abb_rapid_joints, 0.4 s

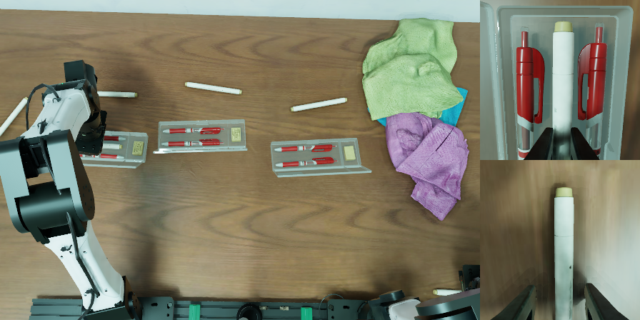R joints -73 81 28 -24 4 17, 54 -474 17, 0 -25 -97, -100 2 -1, 32. L joints 12 121 80 -46 -14 -74, 376 379 23, 0 26 -96, 100 -4 -1, 12. Camera 37 40 930, 32 -2 -95, 1 -100 2
T_ROB_R: MoveAbsJ [-73.1,80.6,28.3,-23.9,4.1,17.4], vmax, fine, tool0;
T_ROB_R: g_MoveTo 32.3;
T_ROB_L: MoveAbsJ [11.7,121.3,80.5,-46.5,-13.9,-73.6], vmax, fine, tool0;
T_ROB_L: g_MoveTo 12.0;

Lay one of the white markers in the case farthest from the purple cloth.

T_ROB_R: MoveAbsJ [-73.1,80.7,28.3,-23.9,4.1,17.3], vmax, fine, tool0;
T_ROB_R: g_MoveTo 31.5;
T_ROB_L: MoveAbsJ [11.4,122.2,81.2,-45.0,-13.1,-74.0], vmax, fine, tool0;
T_ROB_L: g_MoveTo 0.0;
